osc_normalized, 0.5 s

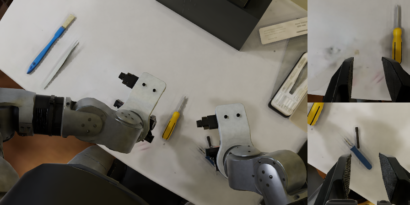R 222 -94 91, 19 15 -97, 61 -79 0, 32. L 209 68 64, 35 -1 -94, 2 -100 2, 34. Camera 111 -10 845, 16 9 -98, 50 -86 0

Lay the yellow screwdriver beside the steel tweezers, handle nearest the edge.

[0.031, -0.142, 0.026, -0.003, -0.007, 0.186, 0.19, 0.003, -0.220, -0.046, 0.023, -0.032, 0.022, 0.17]
